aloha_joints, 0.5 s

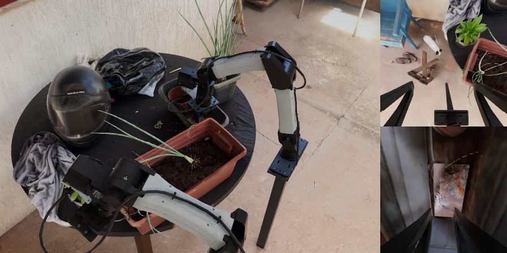R joints 10 105 77 -58 -1 32, 347 -244 74, 8 3 -100, -37 -93 -6, 35. L joints 12 78 99 -84 6 11, 279 355 310, 47 1 -88, 0 -100 -1, 98. Camera -146 610 1090, 36 -57 -73, -85 -53 0
[0.218, 1.354, 1.734, -1.464, 0.099, 0.196, 1.00, 0.175, 1.827, 1.351, -1.008, -0.017, 0.559, 0.36]

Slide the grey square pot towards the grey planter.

[0.218, 1.354, 1.734, -1.464, 0.099, 0.196, 1.00, 0.170, 1.624, 1.434, -1.137, 0.026, 0.370, 0.34]
